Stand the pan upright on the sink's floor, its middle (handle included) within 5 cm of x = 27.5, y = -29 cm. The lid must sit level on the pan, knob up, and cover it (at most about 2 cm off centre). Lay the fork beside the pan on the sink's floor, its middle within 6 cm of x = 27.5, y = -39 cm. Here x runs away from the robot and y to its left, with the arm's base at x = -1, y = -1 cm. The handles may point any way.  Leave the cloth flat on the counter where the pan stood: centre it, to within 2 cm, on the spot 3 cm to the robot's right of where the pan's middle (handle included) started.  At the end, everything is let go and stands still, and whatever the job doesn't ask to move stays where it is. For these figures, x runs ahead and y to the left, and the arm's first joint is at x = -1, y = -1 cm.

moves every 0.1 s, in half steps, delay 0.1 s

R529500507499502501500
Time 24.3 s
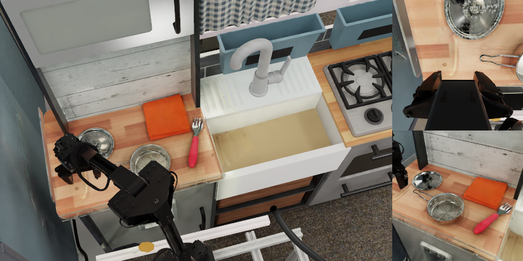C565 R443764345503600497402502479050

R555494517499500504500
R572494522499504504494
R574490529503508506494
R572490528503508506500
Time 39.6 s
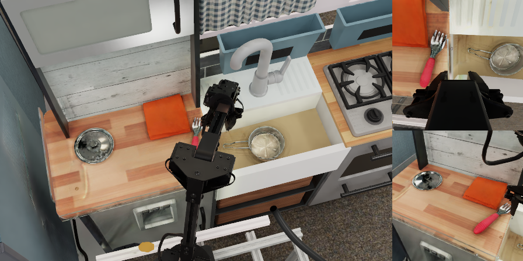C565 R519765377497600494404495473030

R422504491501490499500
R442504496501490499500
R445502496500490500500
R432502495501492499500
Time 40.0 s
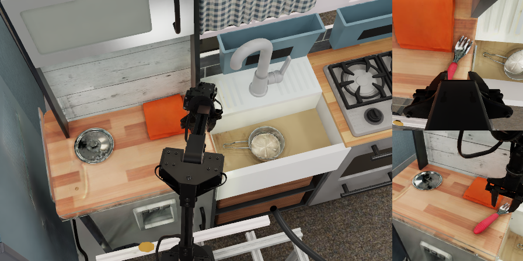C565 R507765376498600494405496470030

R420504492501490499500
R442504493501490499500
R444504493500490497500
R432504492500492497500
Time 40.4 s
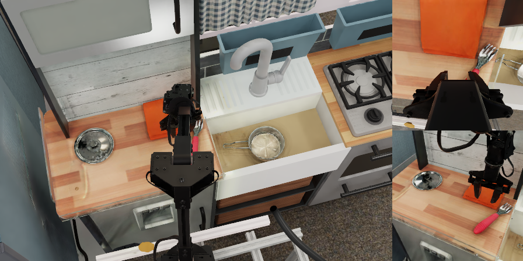C565 R496765375499600494406498467030

R419504491501490499500
R442504493500490500500
R446504494500490500500
R433504493501492499500
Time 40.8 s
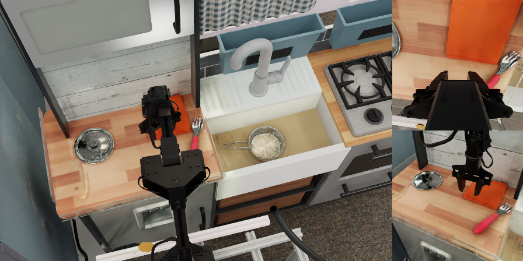C565 R484765374500600494407498463030

R422506491501490499500
R442504493501490499500
R444508493499492499505
R432508492499492499505
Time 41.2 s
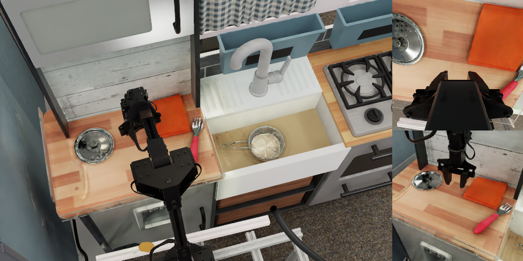C565 R473765373501600496408499461032

R420506490500490497500
R444508487499490499500
R446510488499490499500
R439508490499492499500
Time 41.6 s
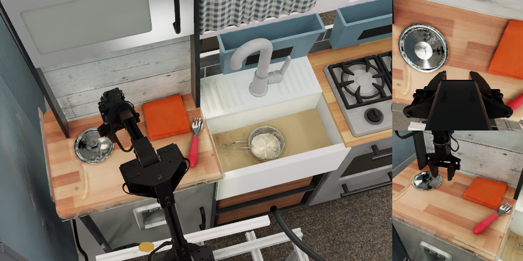C565 R461765373502600497410500457034

R440510489499492499500
R447510487498492496500
R466510490498494496500
R473514491
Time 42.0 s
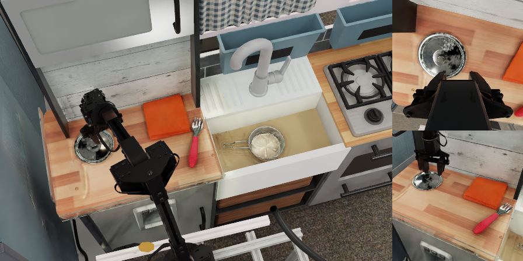C565 R451765372502600497411501454034

R476516494
R478516494
R481516494499494499500
R483516492
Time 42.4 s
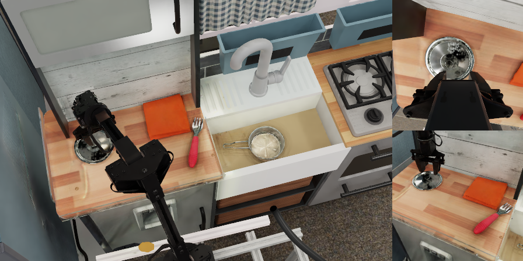C565 R448767372503600497411501454034

R481514494
R481514494
R484514494
R491510495
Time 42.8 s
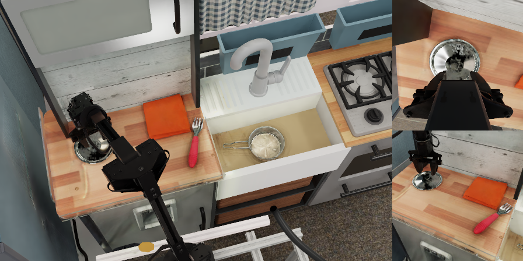C565 R446768371503600496412501453034

R493506496
R494506497
R497508497
R496508496
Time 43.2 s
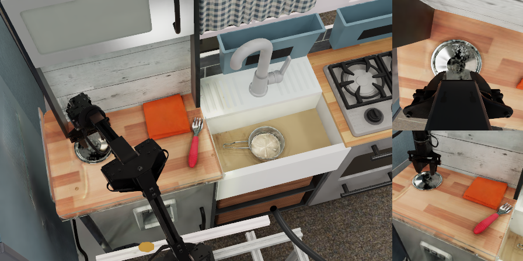C565 R445768371503600496412501453034

R496508496
R496506496
R496506496
R496506496
R496506496
R497508497
R496506496
R496506496
R491530495
R487552494
R490556493
R494548495
R497532494499498499466
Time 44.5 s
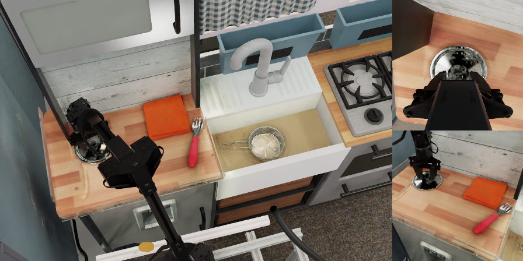C565 R444775372503600498412501453034

R498516493497498497466
R497512492499498499480
R497512492499498499486
R498512493499498499486
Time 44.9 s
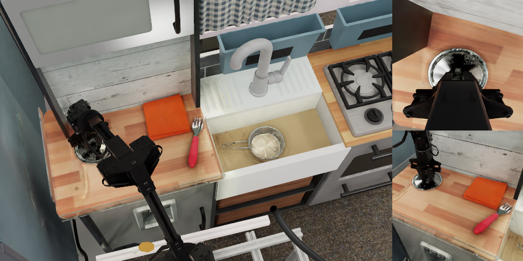C565 R444776372503600498412502452015

R498512493499498499486
R498490493
R498470493
R497456494
R496448496
R494466497
R494488497
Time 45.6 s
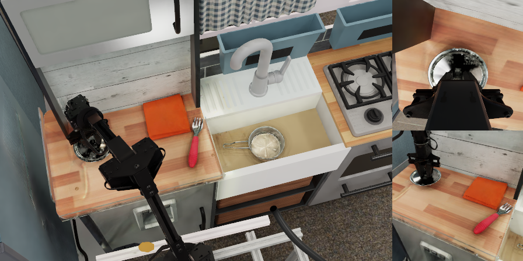C565 R444769371504600496412502452015

R496500496
R496502496
R497502494
R497502494
R496502496
R496502496
R496502496
R496502496
R497502494
R497502494
R496502496
R523490499
R550480502
R565482503
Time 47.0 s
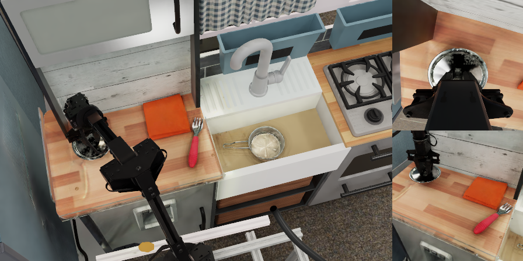C565 R446766371503600497413501451015

R578494509
R581500509
R553500507
R553500507
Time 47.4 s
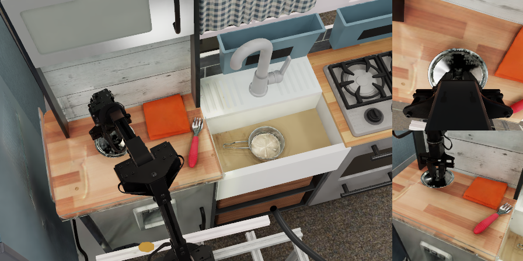C565 R461765372504600495412501453015

R564500510
R575502509
R554502509
R553502507
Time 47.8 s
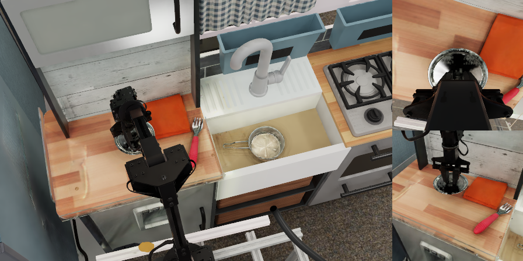C565 R473765374504600495412501453015

R563502508
R575502506
R554500506
R553500507
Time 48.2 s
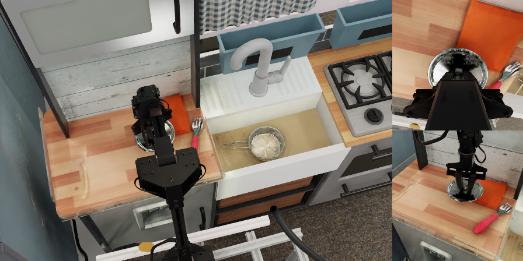C565 R484765375504600496412501453015

R564502507
R575502506
R554502506
R551502506
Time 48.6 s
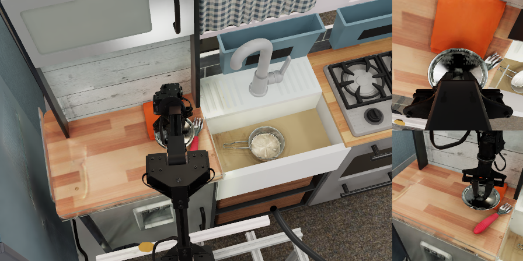C565 R496765377503600496412501453015

R564502507
R575504509
R555506504
R553504505
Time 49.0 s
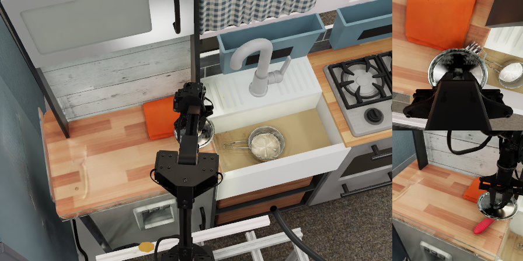C565 R508764378503600497412502453015

R563504508
R573504509
R555504504
R552506502
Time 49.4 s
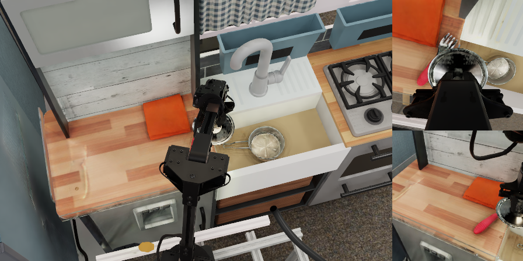C565 R519764379504600498412503453015

R563506506
R574506508
R554506503
R551508503
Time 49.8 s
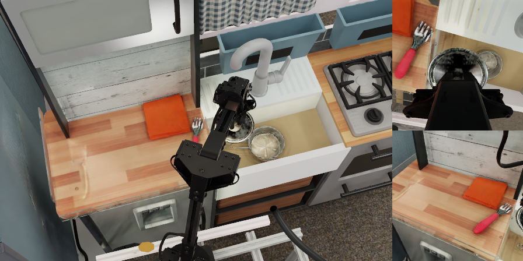C565 R531764381504600499412503453015

R563508506
R573508506
R552510502
R544526502
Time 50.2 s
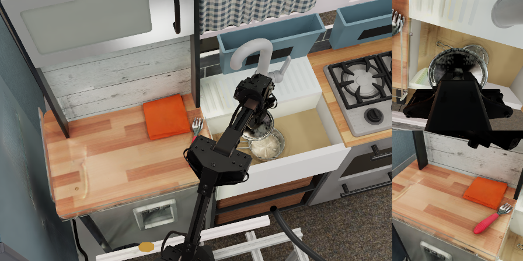C565 R543764382504600499412503453015

R548544503
R554552506
R535566500
R514574499
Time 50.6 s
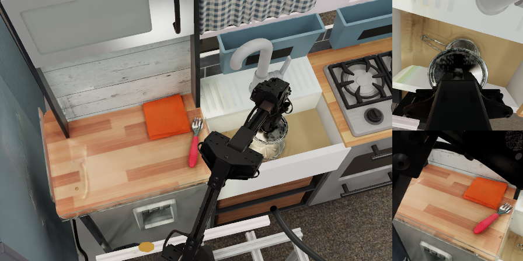C565 R552773383504600497412502453015

R499574499
R496558499
R494550497
R493544499
